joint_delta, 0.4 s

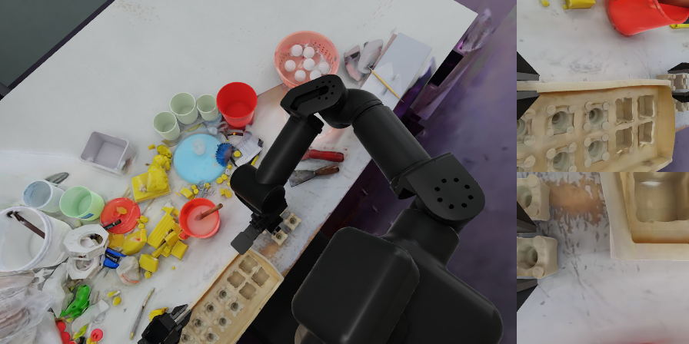R joints -79 -27 109 -116 -90 69 -24, 254 -72 37, 0 3 -100, 100 -7 0, 46. L joints 23 60 1 -112 5 2 -69, 276 269 85, -5 -64 -77, -100 7 0, 10. Camera 185 52 1071, 18 -23 -96, -78 -62 0

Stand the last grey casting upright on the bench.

R491498495493481506489499 L500500500500500500501523
